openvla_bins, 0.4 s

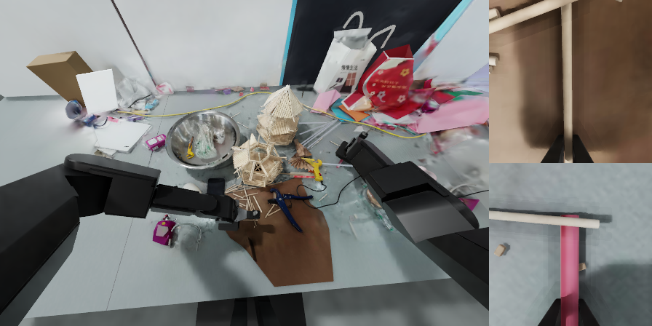R 477 -26 742, 24 21 95, 77 55 -32, 10. L -43 220 606, 12 49 86, -4 87 -49, 5. Base. Camera 650, -1 -49 -87

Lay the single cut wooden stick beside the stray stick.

127 127 128 128 131 133 3 127 127 127 128 124 131 0 128 128 128
